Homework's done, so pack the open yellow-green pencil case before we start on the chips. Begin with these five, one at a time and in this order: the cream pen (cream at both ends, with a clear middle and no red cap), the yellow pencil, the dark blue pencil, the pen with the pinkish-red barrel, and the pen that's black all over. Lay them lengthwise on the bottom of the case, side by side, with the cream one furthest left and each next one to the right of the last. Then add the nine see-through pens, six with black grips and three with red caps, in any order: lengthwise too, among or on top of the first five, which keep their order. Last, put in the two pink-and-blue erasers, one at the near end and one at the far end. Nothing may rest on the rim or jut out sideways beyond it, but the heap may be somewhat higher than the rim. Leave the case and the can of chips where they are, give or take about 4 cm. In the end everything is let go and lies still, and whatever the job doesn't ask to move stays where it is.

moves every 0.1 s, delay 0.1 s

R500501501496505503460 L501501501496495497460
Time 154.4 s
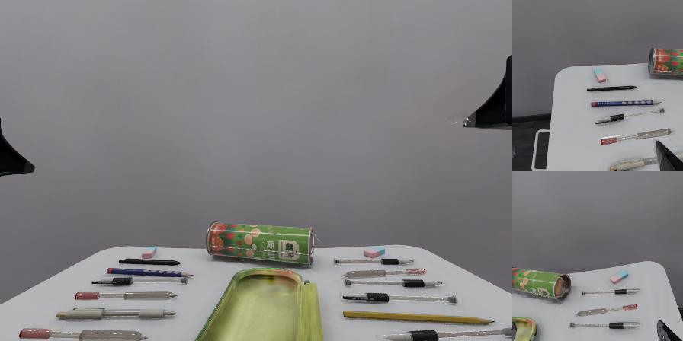C501 R563490319485516598598519512088 L433497322513531594599502485088

R499502502491509507460 L503502502493490493460
R499503505485518513460 L504502505487479487460
R500505507481525518465 L505502507484471483467
R499512509477531522477 L508506510481464479479
R499518509475534524491 L509512510480461477492
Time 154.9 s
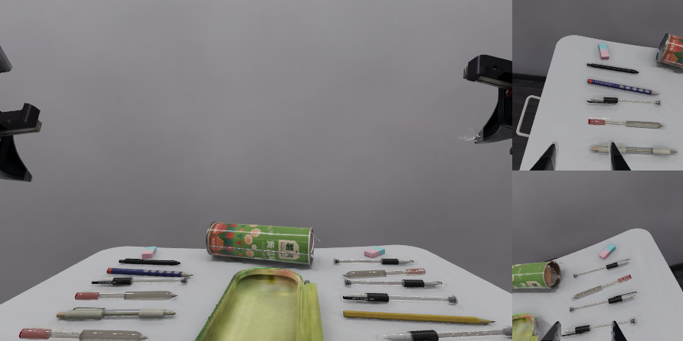C501 R561493321505542591591535479023 L438501324496553584598484514024

R497526508473535525500 L511520509478460477500
R496531506473535525500 L512524507477460477500
R495535505472535525500 L513528505476461477500
R493538504471534525500 L515530503475462476500
R492540504471533525500 L516533503475462477500
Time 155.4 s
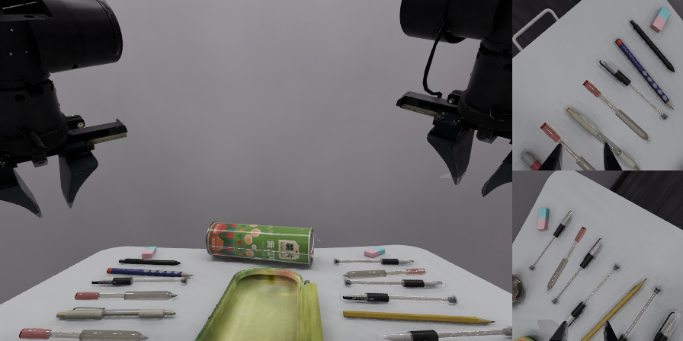C501 R558507326522581554550538422022 L446512329480585549563473573024

R491542503471533525500 L517534503474462478500
R490544503474529522500 L518536502477467480500
R489544503476525519500 L518536502480471483500
R491540502481519514500 L516532501484478487500
R491535502485516512500 L515528502487482489500
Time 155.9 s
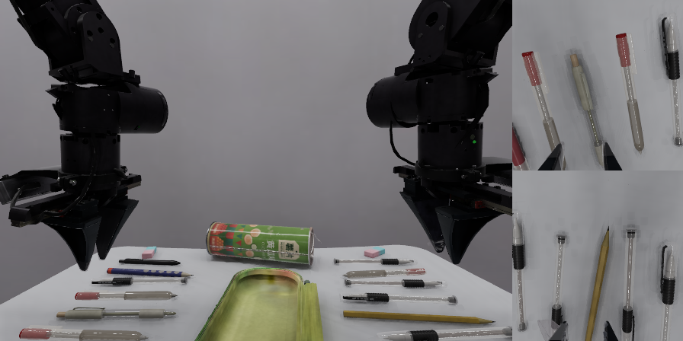C501 R555527330508599511501511401022 L454529333494599510514491599024

R494524501490511508500 L510519501491488493500
R495516502494507506500 L507513501494491495500
R498507500497504503500 L502505500496495498500
R499503498 L500502498498498499500
R500500497 L498500497
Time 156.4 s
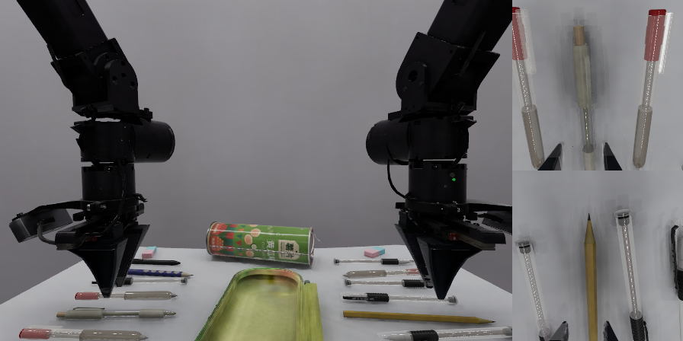C501 R553535331500600502489502401022 L458535334501600502502498600024

R500500497 L498500497
R500500497 L498500497
R500500497 L498499497
R501500498 L498500497
L499500497
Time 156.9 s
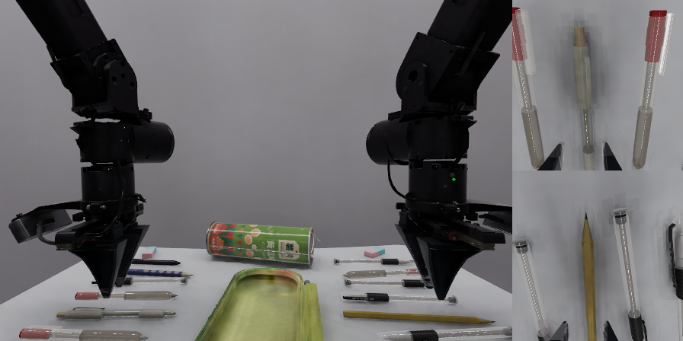C501 R553535330500600501489501401022 L457535334501600501501499600024

hold
hold
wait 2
L500509501
L501518502
L502524503
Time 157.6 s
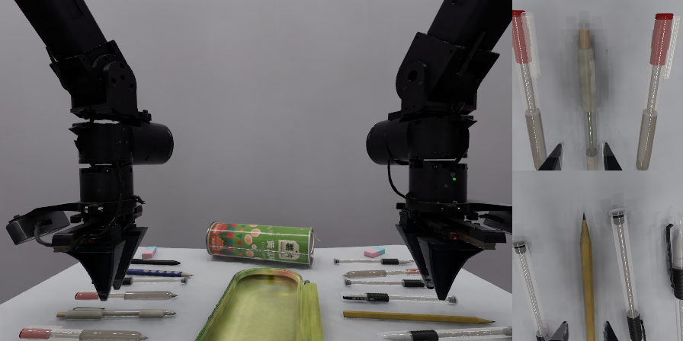C501 R553535330500600501489501401022 L457537333501600500501500600024

L502523503
L501515503
L501508502
L501504501500501500481
L500503501500501500481
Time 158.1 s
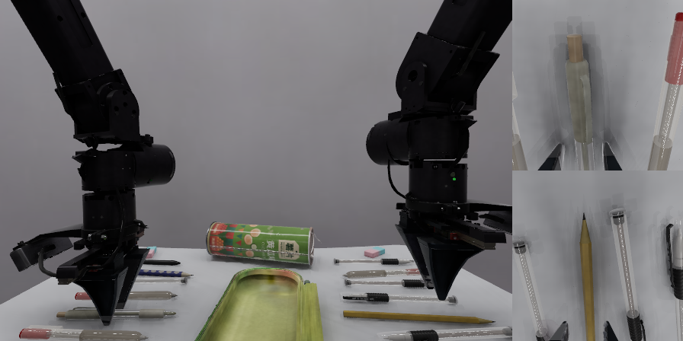C501 R553535330500600501489501401022 L458543334501600501501499600015

L500503500500501500491
L500503499
L500489499
L500475500
L502464499499504500491
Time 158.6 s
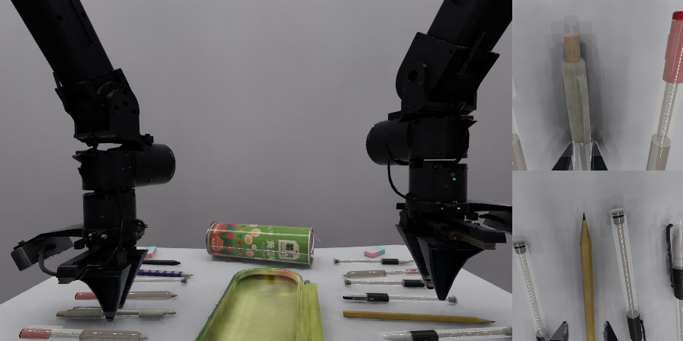C501 R553535330500600501489501401022 L457540333501600500502500600010

L504461501500508500491
L512473497500522501491
L521483496500535501491
L532493496500546501491
L538497497501551501491
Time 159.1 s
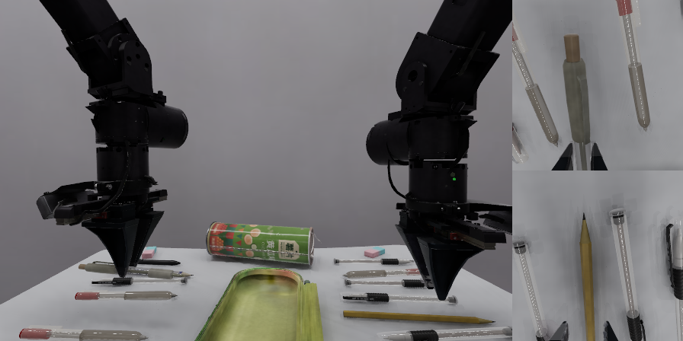C501 R553535330500600501489501401022 L466529333502600500538499592010

L541500496501554501491
L541499497501555501491
L541500498501555502491
L541501497501555502491
L536504497502551502491
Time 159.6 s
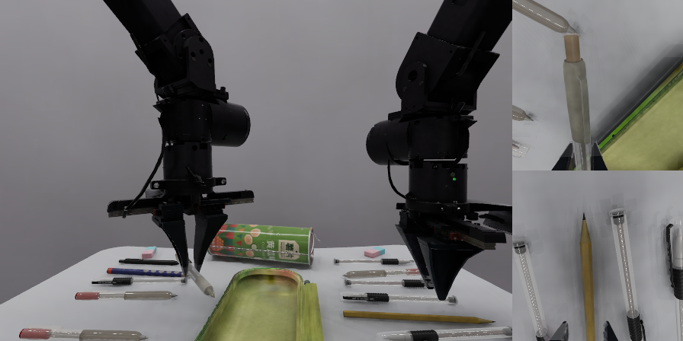C501 R553535330500600501489501401022 L486530331502600499595499532010

L531505498502547501491
L520505500502534501491
L514503501501524501491
L506501502501513501491
L502499502501506501491
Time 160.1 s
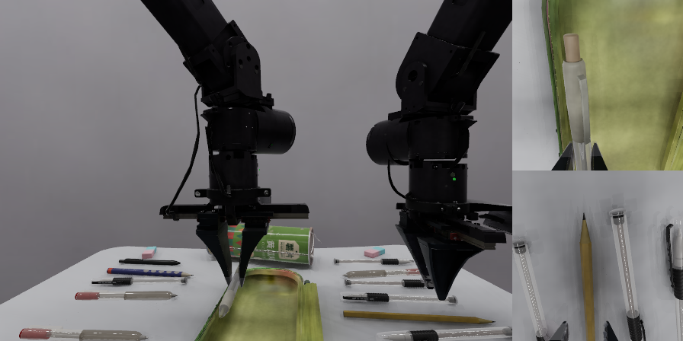C501 R553535330500600501489501401022 L496532329501600498599499484010

L500498502
L500498503
L500499502
L500499502
L501499502
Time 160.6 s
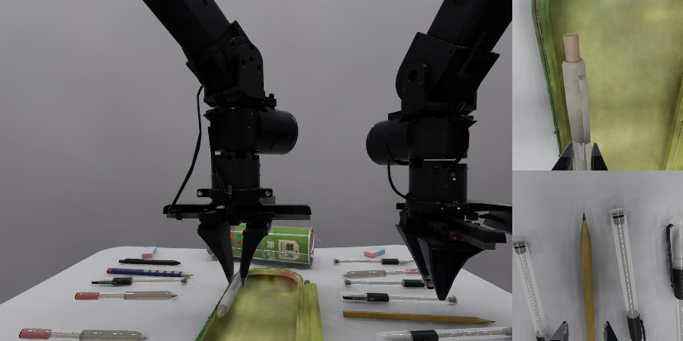C501 R553535330500600501489501401022 L495532330500600499598499482010

hold
hold
hold
hold
R499510500 L500511500
R498519500 L500522500
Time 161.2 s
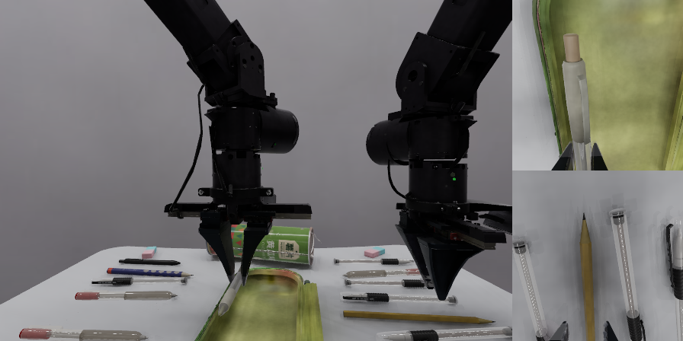C501 R553536330500600501489501401022 L496533330500600499598500482010

R499523501 L500527500501500500507
R499521502 L500525501
R499513502 L502515503
R499507501 L502508502
R499503501 L501503502500500499514
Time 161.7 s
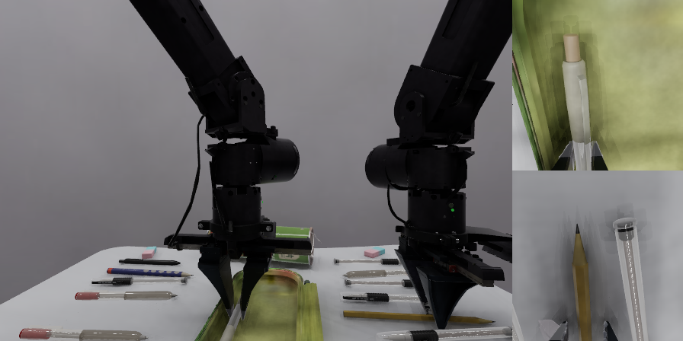C501 R553543330500600500489500401022 L495542330500600500598500482010

R499503501 L500502501
R499503501501500500478
R499503502501500500478 L500501500500500499494
R500503504502500500490 L499488501500500500495
R500503505503501500494 L499476501
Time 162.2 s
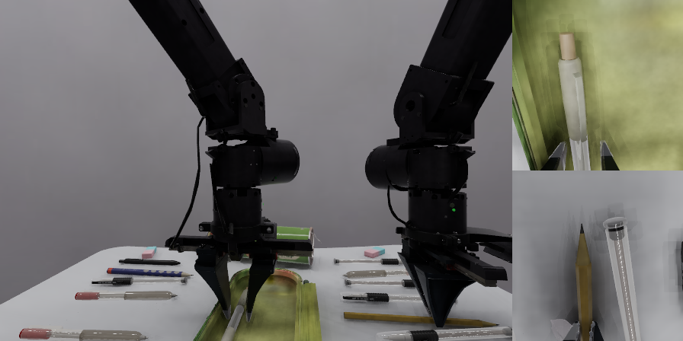C501 R553543329500600499489499401007 L495542330500600499598500481018

R500488506503501500494 L497466502500496499500
R500474506503500500494 L495463504501492499500
R498463504502497500494 L481475508500479499500
R495461501501494499494 L469485513500468500500
R483474498500481499494 L455493523499458499500
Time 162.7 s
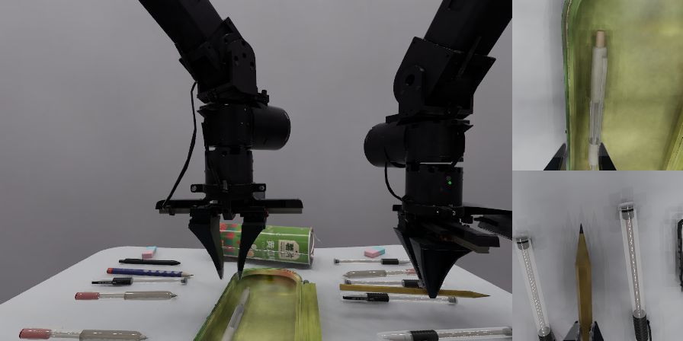C501 R551532331499600502492501400007 L490530333500600500600500502018

R472485498500470499494 L448496529500453499500
R456494500500460499495 L448497535500450499500
R447498501500456498495 L452497538501450498500
R442500501501454498495 L458500541500451498500
R443500502501453498495 L460506541499451498500
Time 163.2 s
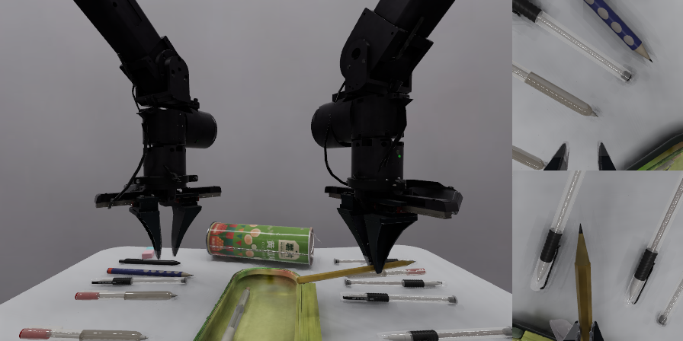C501 R530528332498600501549502413007 L466529351500600501572499570018

R443501503501453498495 L467512537499454499500
R443502502501453498495 L474514533499457499500
R450505501501457498495 L485513524499468499500
R457506501501460499495 L490511516499477499500
R472506501501470499495 L496505506499488499500
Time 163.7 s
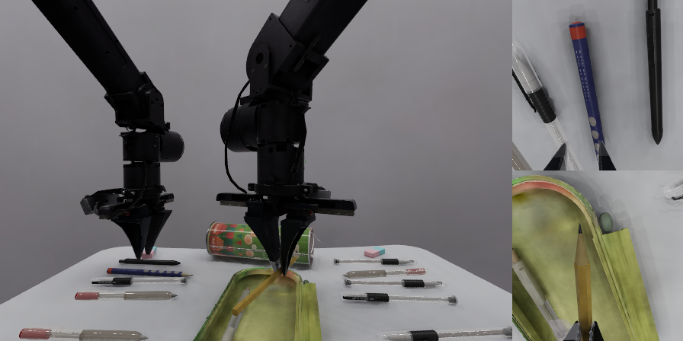C501 R504531333498600500594502465007 L454535365500600501522500598018

R481504501501479499495 L500501501500495499500
R492501501500489499495
R497500501501495499495 L502499500
L502499500
L502499500
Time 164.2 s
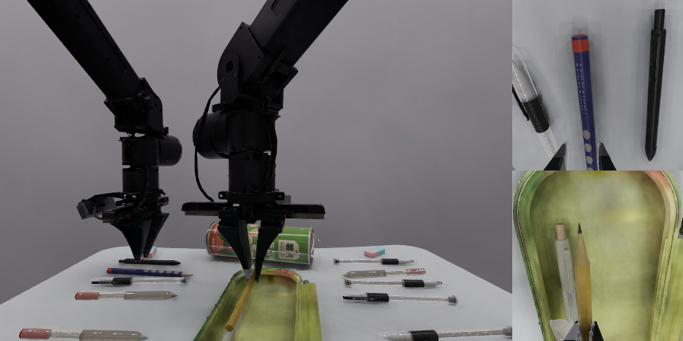C501 R499532333499600500598501482007 L453536366500600500518500598018

hold
hold
hold
hold
hold
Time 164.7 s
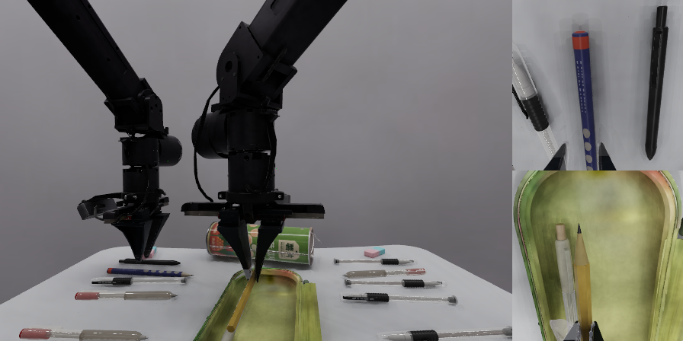C501 R499532333499600501599501483007 L454536366500600500518500598018

hold
R499511501 L501508501500500500506
R497522500 L501518501499500499506
R497528500500500500507 L501524501
R498527500 L501526498
R498516501 L500517499
R499508501 L499510500
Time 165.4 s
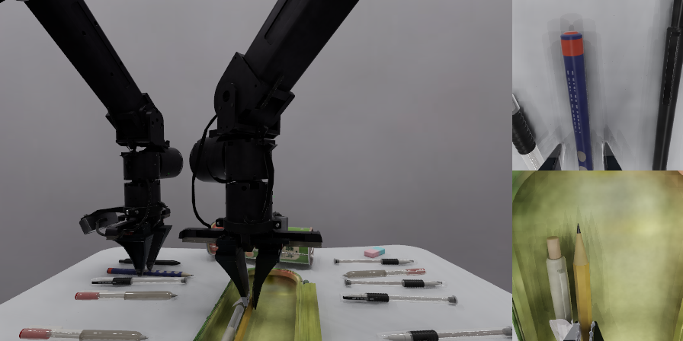C501 R498542333499600501599501483007 L455543366501600500518500598024

R500503501500501500514 L499506500
R501502500 L499505500
R501502500 L499505500500500501476
R501502500500500500494 L499506500500500501476
R501491500500500500495 L499505498499500501488
